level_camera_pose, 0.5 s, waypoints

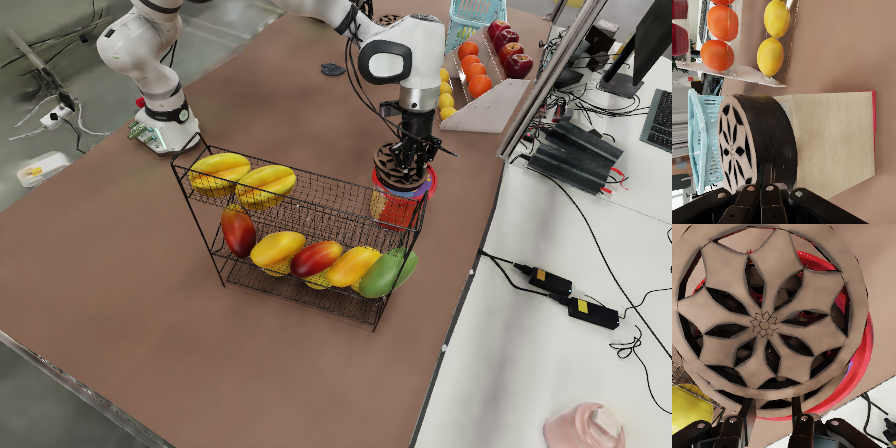R 243 672 643, 12 94 -32, 93 1 36, 33. L 189 674 1421, 81 55 21, -53 83 -15, 0. Camera 871, 5 81 58, 100 -6 0
R561668411512594468593501536033 L547669605581555521447583485000

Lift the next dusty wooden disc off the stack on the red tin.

R560667412512594468593500537033 L547668605580556522446583485000
